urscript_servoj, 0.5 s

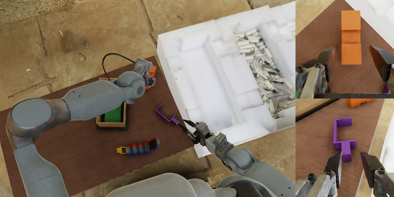R joints -110 42 25 110 33 6 -8, 317 -235 215, 75 44 -50, 47 -88 -7, 29. L joints 153 82 -91 -82 -126 23 -33, 549 -138 283, 39 -31 -87, -61 -79 0, 52. Camera 98 -5 1447, 29 -9 -95, -29 -96 0
servoj([-1.9152, 0.7333, 0.4420, 1.9197, 0.5799, 0.1047, -0.1430]) # right
rq_move(181) # right
servoj([2.6775, 1.4319, -1.5924, -1.4225, -2.1971, 0.3929, -0.5827]) # left
rq_move(125) # left

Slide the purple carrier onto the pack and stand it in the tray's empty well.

servoj([-1.9213, 0.7312, 0.4174, 1.9175, 0.4883, 0.1241, -0.1104]) # right
rq_move(180) # right
